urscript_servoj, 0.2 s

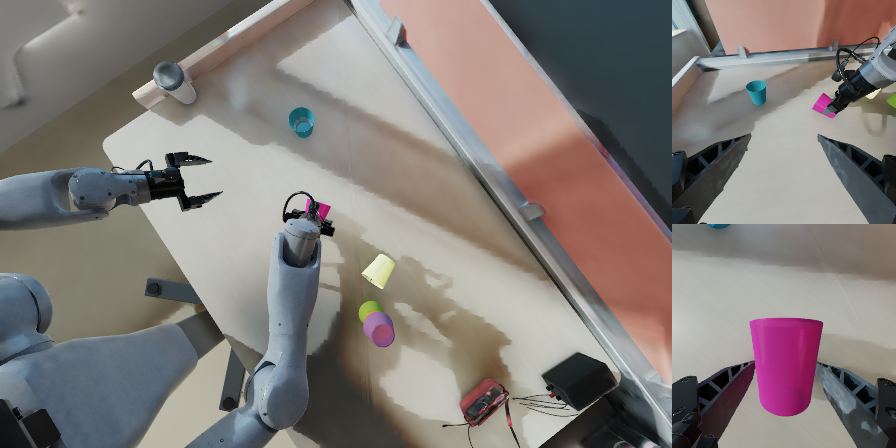R joints 146 86 -166 -57 80 56 -26, 509 88 34, 28 21 -94, 59 -80 -1, 63. L joints 162 -29 -131 -133 -64 19 7, 352 302 184, 78 -20 -60, -26 -97 0, 83. Camera 506 -28 997, 5 6 -100, 82 -57 0
servoj([2.5398, 1.5001, -2.8896, -0.9869, 1.4045, 0.9847, -0.4614]) # right
rq_move(61) # right
servoj([2.8296, -0.5078, -2.2947, -2.3157, -1.1191, 0.3391, 0.1177]) # left
rq_move(0) # left

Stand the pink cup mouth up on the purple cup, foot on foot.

servoj([2.5372, 1.4796, -2.8587, -1.0437, 1.4377, 1.0163, -0.5177]) # right
rq_move(83) # right
